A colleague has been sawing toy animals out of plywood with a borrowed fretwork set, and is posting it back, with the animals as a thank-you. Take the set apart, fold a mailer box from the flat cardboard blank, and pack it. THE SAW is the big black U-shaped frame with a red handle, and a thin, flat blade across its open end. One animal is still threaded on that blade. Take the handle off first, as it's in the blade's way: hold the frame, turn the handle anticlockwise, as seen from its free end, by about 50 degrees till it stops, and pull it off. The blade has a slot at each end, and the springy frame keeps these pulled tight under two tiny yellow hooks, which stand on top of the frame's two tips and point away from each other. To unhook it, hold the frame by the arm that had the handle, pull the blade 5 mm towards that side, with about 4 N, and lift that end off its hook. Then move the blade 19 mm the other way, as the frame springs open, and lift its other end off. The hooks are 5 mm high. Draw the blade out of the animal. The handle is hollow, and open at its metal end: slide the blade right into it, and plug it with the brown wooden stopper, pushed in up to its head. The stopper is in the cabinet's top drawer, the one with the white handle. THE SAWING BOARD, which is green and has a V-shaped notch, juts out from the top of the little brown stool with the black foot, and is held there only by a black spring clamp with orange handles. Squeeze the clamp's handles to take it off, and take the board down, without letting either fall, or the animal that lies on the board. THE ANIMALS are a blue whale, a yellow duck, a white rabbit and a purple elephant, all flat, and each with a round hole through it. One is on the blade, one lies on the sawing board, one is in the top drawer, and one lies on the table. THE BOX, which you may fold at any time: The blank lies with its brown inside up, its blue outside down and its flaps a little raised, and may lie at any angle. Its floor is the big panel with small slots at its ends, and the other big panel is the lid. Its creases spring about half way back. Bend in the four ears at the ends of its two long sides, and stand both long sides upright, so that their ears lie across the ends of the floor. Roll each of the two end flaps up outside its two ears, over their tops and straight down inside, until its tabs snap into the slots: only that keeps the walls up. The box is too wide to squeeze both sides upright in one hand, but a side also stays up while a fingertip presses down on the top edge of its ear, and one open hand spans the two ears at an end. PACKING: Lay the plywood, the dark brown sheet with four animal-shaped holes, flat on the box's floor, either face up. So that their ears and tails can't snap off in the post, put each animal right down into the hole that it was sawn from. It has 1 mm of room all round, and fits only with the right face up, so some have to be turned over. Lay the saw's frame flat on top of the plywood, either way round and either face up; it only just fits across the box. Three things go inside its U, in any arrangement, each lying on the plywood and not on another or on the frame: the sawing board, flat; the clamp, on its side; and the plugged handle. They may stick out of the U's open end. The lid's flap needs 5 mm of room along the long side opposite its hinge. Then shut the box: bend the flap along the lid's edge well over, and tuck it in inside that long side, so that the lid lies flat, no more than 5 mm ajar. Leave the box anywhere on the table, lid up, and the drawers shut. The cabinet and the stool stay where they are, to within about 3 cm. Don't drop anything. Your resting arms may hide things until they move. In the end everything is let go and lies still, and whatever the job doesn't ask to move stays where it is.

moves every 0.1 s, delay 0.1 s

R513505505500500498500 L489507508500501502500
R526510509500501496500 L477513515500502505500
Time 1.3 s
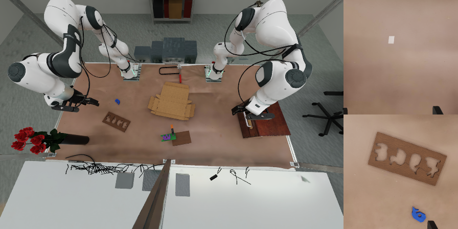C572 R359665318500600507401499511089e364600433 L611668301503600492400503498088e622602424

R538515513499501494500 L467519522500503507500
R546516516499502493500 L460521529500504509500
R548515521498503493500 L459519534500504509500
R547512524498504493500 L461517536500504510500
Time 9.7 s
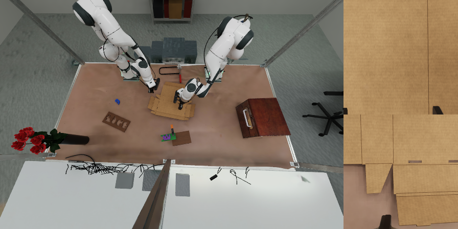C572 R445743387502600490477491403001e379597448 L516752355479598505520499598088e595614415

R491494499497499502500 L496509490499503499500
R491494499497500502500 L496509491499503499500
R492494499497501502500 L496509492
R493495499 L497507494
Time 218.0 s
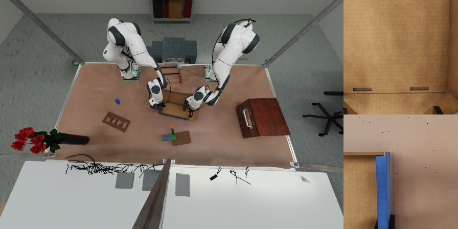C572 R466765354499600500403499524010e418624433 L546758336497600501523500597088e603617408

R495501505500500499491 L497507510504501502500
R495501505500500499491 L497507510504501502500
R495501505 L497507510504501502500
R495501505 L497507510504501502500
R495501505 L497507510504502502500
R495501505 L497507510504502502500
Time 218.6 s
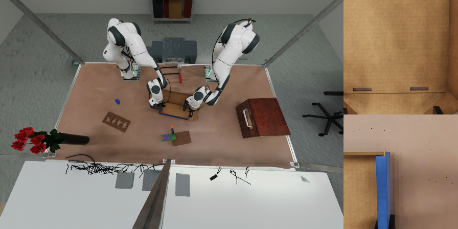C572 R466765354499600500403499524010e418624433 L546758336497600501523500597088e603617408

R495501505 L497507510504502502500
R495501505 L497507510504502502500
R495501505 L497507510504502502500
R495501505 L497507510504502502500
R495501505 L497507510504501502500
R495501505 L497491510504502502500
R495501505 L497475510504502502500
R495501506 L498462510504500502500
R495501506 L500449508503499502500
R495501507 L504448506503493503500
R495501507 L507452506504487503500
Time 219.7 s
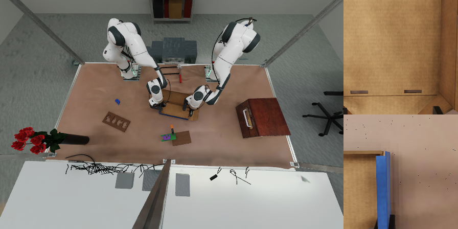C572 R466765354500600499403500524010e418623433 L544752338496600505520496598088e604615409

R495501507 L510463508505481503500
R495501507 L511474509506477504500
R495501507 L510480510506474504500
R495501507 L510483511506473504500
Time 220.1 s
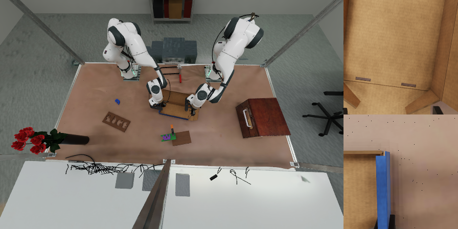C572 R466765354500600499403500524010e418623433 L546746338492599509500491600088e606612412

R495501507 L510482512506472503460
R495501507 L511481513506472503460
R495501507 L512479514506472503460
R495501507 L513478514506472504460
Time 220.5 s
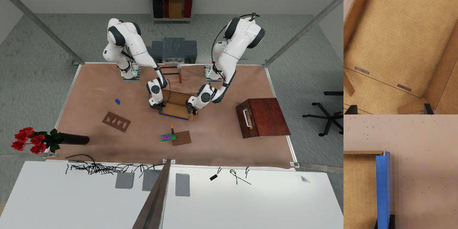C572 R466765354500600499403500524010e418623433 L547746339487598513473484595056e608611412

R495501507 L514478513506472503460
R495501507 L515478513506472503460
R495501507 L515478513506472503463
R495501507 L514479513506472503478
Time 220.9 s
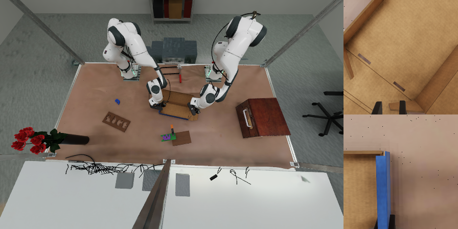C572 R466765354500600499403500524010e418623433 L549745340481597515451478585015e609610413

R495501507 L514479514506472503492
R495501507 L514479514506472503500
R495501507 L514479513505472503500
R495501507 L514479512505471503500
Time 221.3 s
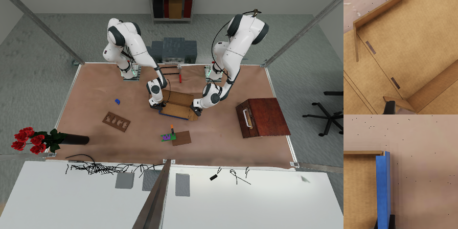C572 R466765354500600499403500524010e418623433 L551743342474595516429470564000e611608416

R495501507 L514479512505471503500
R495501507 L513479511504471503500
R495501507 L514480511504471503500
R495501507 L514480510504471503500
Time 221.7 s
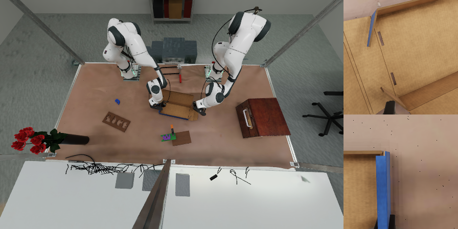C572 R466765354500600499403500524010e418623433 L553742343469594515416465542000e612607418

R495501507 L512481509502479503500
R495501507 L510483508500487502500
R495501507 L508484507498493501500
R495501507 L506485506498496501500
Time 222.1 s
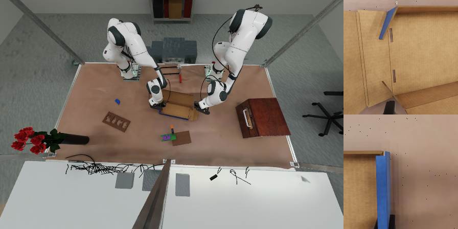C572 R466765354500600499403500524010e418623433 L555741344465593512410463524000e614605420

R495501507 L505485506498497501500
R495501507 L504485506498497501500
R495501507 L505485505497498501500
R495501507 L504487503
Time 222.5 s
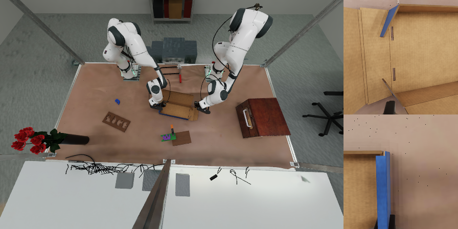C572 R466765354500600499403500524010e418623433 L555739345464593511410463522000e614604423

R495501507 L503490501
R495501507 L501495500
R495501507
R495501507 L498503498
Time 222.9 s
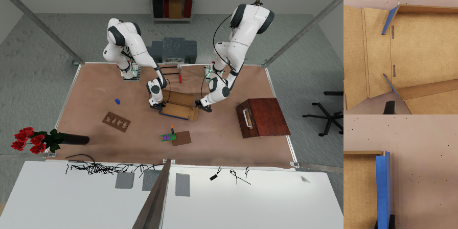C572 R466765354500600499403500524010e418623433 L557736346464593509410463522000e615602426

R495501507 L497504498
R495501507 L497504497
R495501507 L497504497
R495501507 L497504497
R495501507 L497503497
R495501507 L498502497
